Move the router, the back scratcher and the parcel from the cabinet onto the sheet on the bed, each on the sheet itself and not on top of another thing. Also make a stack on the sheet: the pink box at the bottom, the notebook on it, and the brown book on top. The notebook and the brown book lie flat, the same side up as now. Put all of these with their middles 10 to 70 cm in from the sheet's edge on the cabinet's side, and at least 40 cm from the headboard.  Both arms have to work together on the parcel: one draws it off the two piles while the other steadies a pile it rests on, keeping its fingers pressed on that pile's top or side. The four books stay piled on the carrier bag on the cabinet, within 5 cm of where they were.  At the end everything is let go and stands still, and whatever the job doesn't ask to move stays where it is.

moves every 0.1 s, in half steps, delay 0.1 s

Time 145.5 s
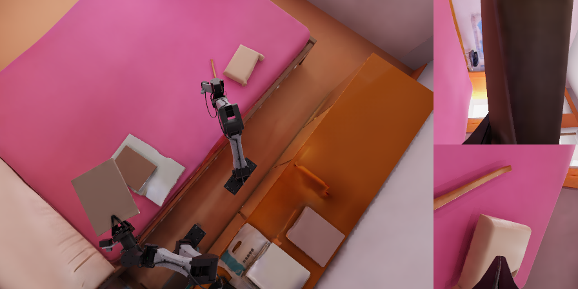C579 R499846417498558581497419558000 L390766225446496584501400496021

R272448340477448501500
R280450308475444498500
R296450277472442494500
R375468342478462495500
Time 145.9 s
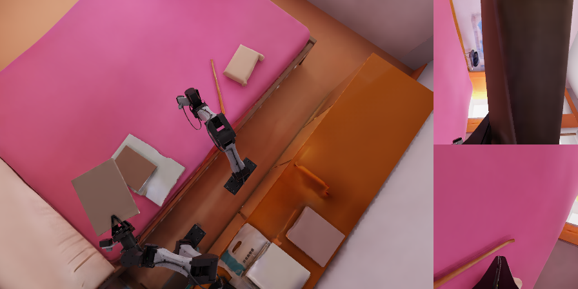C579 R460837392474565571478424562000 L390766225446496584501400496021

R393470324478460492500
R405472291475456489500
R405466231473446483500
R427468288481456490500
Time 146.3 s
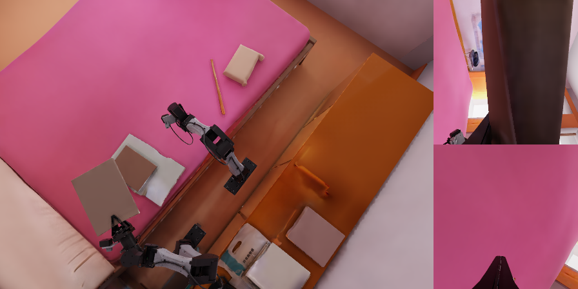C579 R438831362461573556460432561000 L390766225446496584501400496021

R450466279480454488500
R487478270478454482500
R514478224478444474500
R515482285483456480500
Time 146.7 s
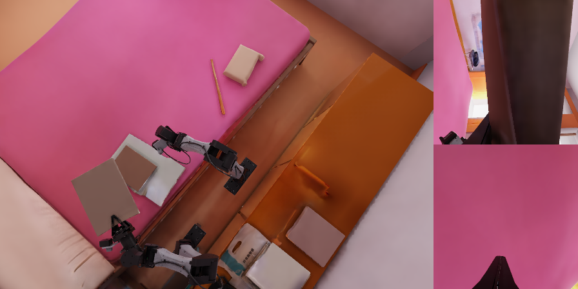C579 R426823318450580534437440549000 L390766225446496584501400496021

R541482292483454480500
R575490298486456473500
R613490269486446467500
R634484254488436466500
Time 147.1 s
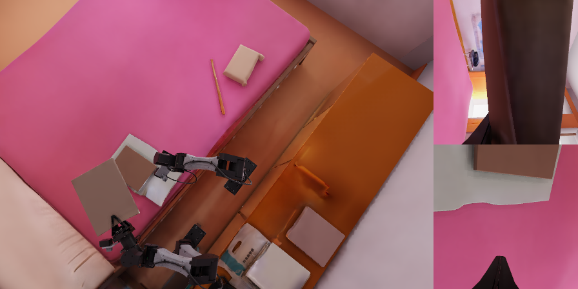C579 R431818281450585514420448530000 L390766225446496584501400496021

R662488291490438466500
R678498332495444463500
R689506365499446462500
R692508396502448462500
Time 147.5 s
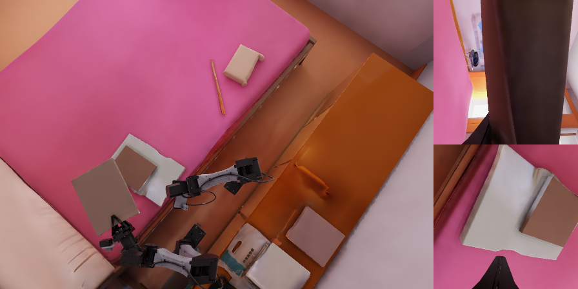C579 R451814250456590496410456504000 L390766225446496584501400496021

R690512426505452462500
R684512452508454465500
R673514474509458467500
R660516493511462470500
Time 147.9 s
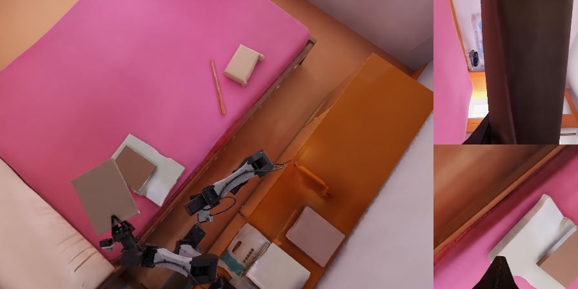C579 R477812235469594485409466476000 L390766225446496584501400496021

R643516507513466471500
R626516518514470473500
R606516524514474476500
R590516527513480479500
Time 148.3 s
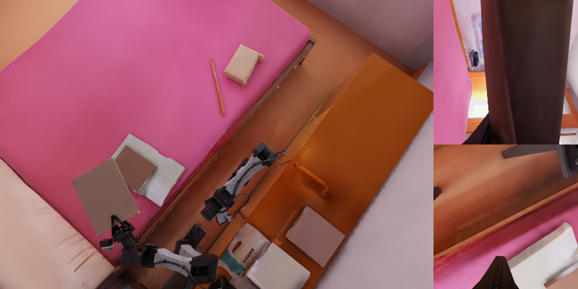C579 R496813232480596483413475457000 L390766225446496584501400496021

R571514527513484481500
R553512524511490485500
R536510522510494487500
R527510520510498490500
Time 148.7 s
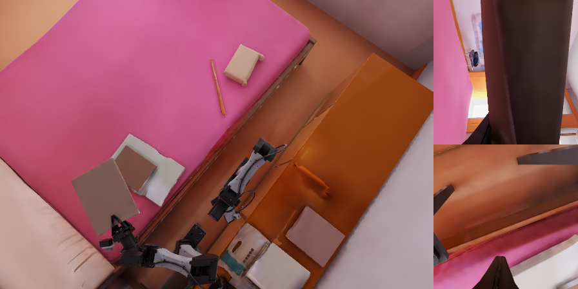C579 R504814234486598484416480449000 L390766225446496584501400496021

R524510517508498491500
R521508516506498492500
R520508515506498492500
R516506513505500493500
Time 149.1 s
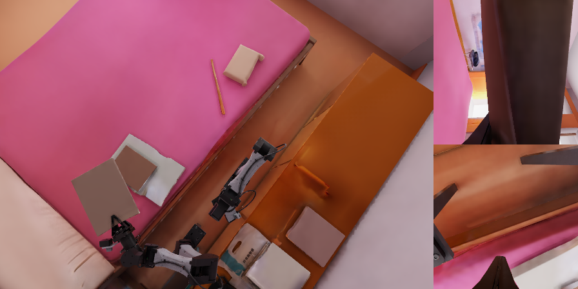C579 R506814235488598486416482449000 L390766225446496584501400496021

R512504508503500495500
R508502504
R504500502
hold
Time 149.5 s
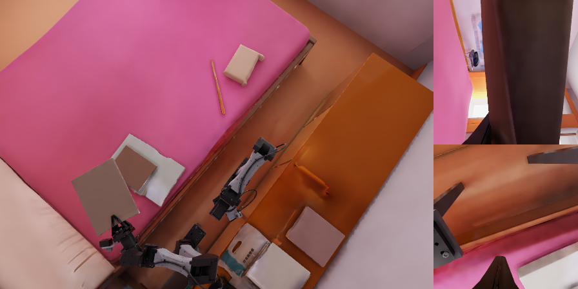C579 R507815236490599488416485448000 L390766225446496584501400496021

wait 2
R498498494500498500500
R497492477498492501500
R493482451494484502500
R492470418491474505500
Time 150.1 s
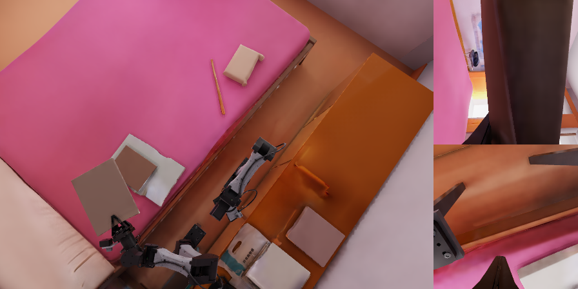C579 R508815235492599489417487445000 L390766225446496584501400496021

R490456381484464508500
R497452349479456509500
R513452324475448508500
R536454299472442507500
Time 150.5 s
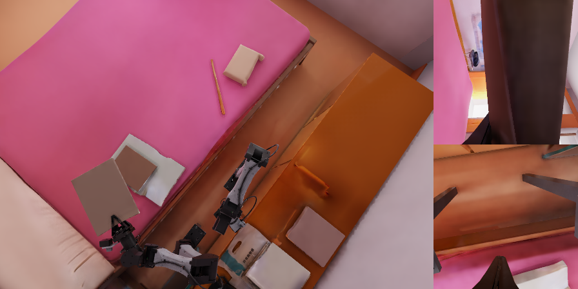C579 R509810219493598483429484432000 L390766225446496584501400496021

R565458280469436507500
R602466268465430505500
R639476266464428504500
R678488273462426501500
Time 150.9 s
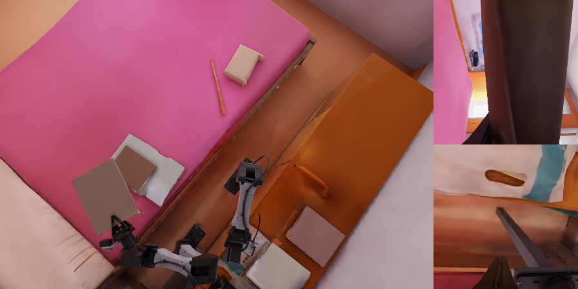C579 R523806186500596472457475413000 L390766225446496584501400496021

R629490342472448500500
R653498356470448499500
R695506362469442497500
R761522355464430494500
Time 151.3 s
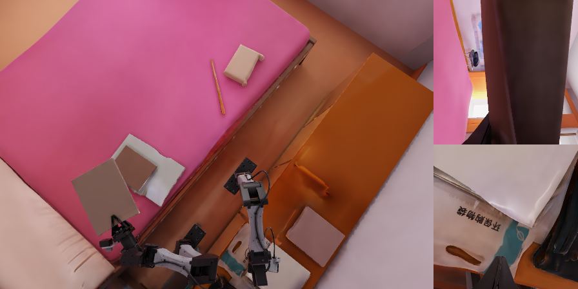C579 R553807159513592463490464407000 L390766225446496584501400496021

R706522400474446493500
R711530429474448490500
R724528445471448490500
R773540454466440487500
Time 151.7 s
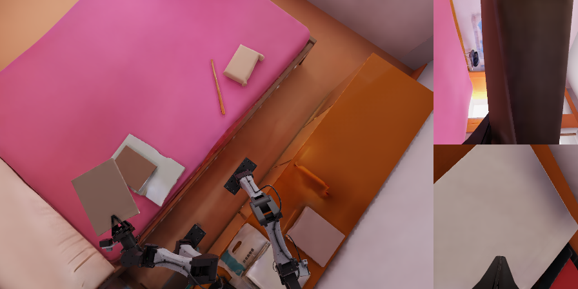C579 R590814148529588461517455412000 L390766225446496584501400496021

R715536478475452489500
R708546510478454489500
R698540521477456485500
R710540522472456482500
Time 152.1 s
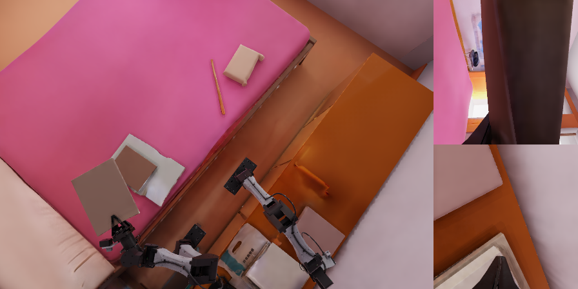C579 R625823152541584466538450423000 L390766225446496584501400496021

R708550548476454483500
R684548563480458485500
R636532546483468486500
R583512512484482487500
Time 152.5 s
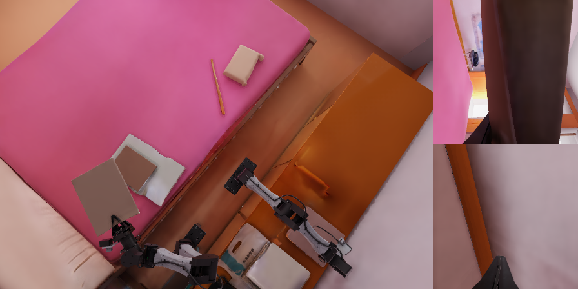C579 R656833164553580472553443437000 L390766225446496584501400496021

R543496486485492489500
R519492469488500492500
R513494471491500492500
R511498473491500492500
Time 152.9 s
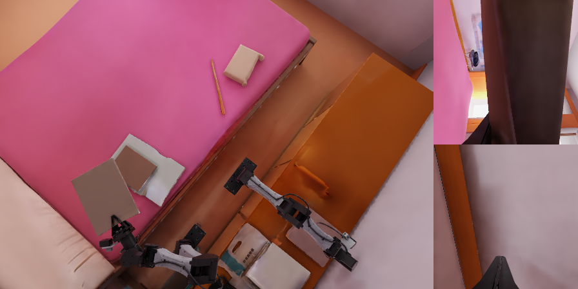C579 R663833168557577473554439442000 L390766225446496584501400496021

R507504476493500495500
R507506476493500495500
R503506479493500495500
R502502483495502497500
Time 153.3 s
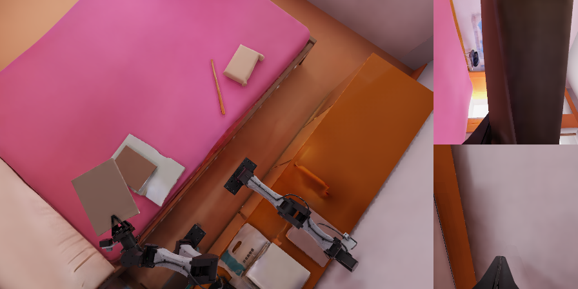C579 R664834166558576472554437443000 L390766225446496584501400496021

R501496489
R499500496
R500502500
R498504501
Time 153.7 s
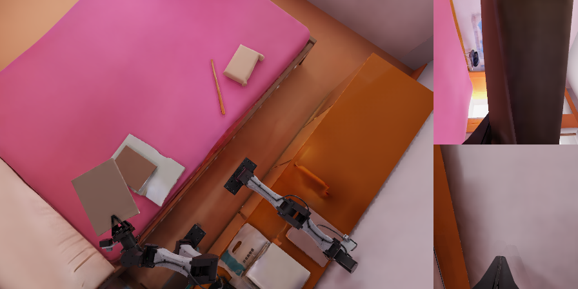C579 R664833164560574470552435444000 L390766225446496584501400496021

R498504501
R498504501
R498504501
R498504501
R498504501
R498504501
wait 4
R496506498500500503500
R496512495498500504500
R493526485495502509500
R492536478490504513500
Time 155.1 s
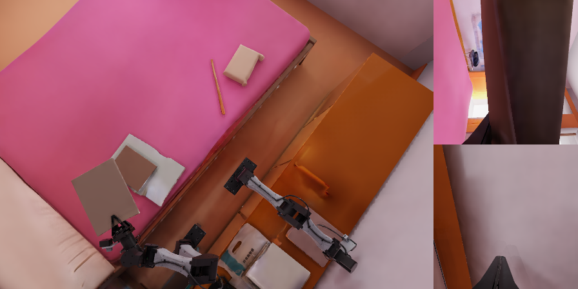C579 R664835164558575469553436444000 L390766225446496584501400496021

R490540472490504516500
R488540473488504517500
R489536480491502515500
R491532489496500514500
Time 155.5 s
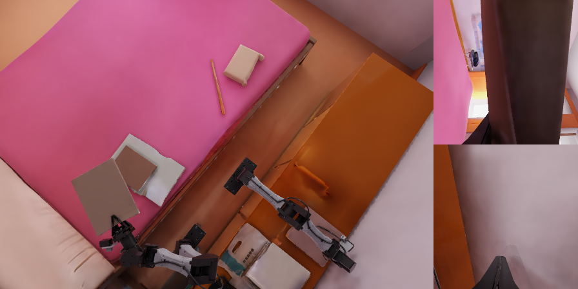C579 R663843160551578464557438446000 L390766225446496584501400496021

R490522498502500512500
R488514505503500510500
R480508517507498512500
R473508524511498514500
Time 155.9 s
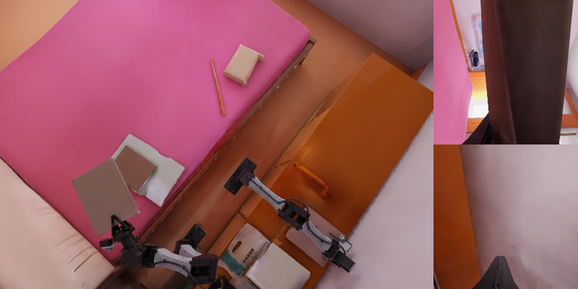C579 R662846159549580464559440446000 L390766225446496584501400496021

R467510532517498517500
R458512543521498522500
R448516553527498527500
R440520562531498529500
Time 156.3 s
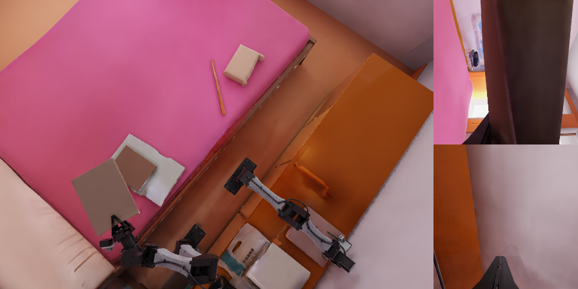C579 R661846160547581465560442446000 L390766225446496584501400496021

R430520573538498533500
R424522584541498537500
R416524593545498538500
R410526598547498541500
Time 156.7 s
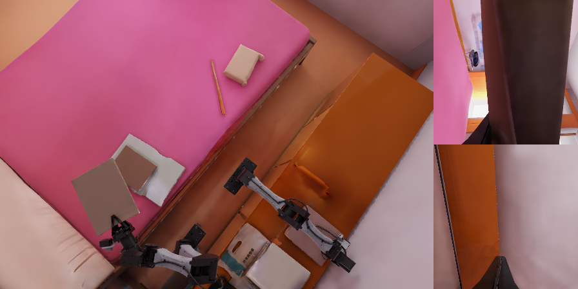C579 R658845163542586471565449443000 L390766225446496584501400496021

R403528603551496543500
R400530608553496545500
R400532611553496545500
R400532611551496543500
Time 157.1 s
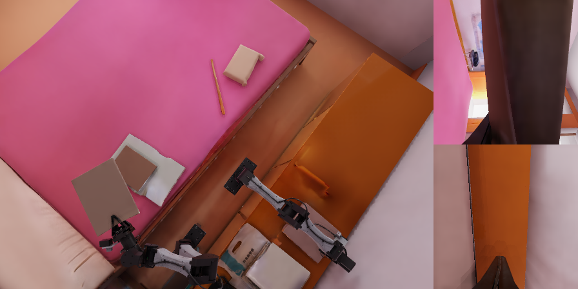C579 R652844169535592479569460440000 L390766225446496584501400496021

R417534594546500537500
R433536579541502531500
R447536565539514522500
R462538552536526515500
